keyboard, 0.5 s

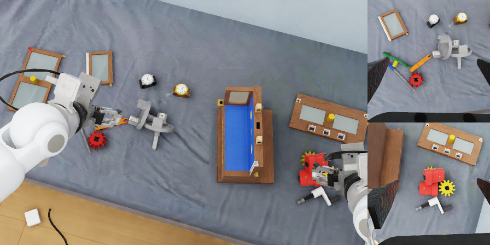R 340 1187 307, -2 84 55, 100 -3 7, 90. L -186 1145 434, 21 84 50, 92 0 -40, 97. Camera 1417, 0 95 32, 100 0 0

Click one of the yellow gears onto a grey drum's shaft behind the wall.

R> d5 f59 s16 k4 q11 l4 x23
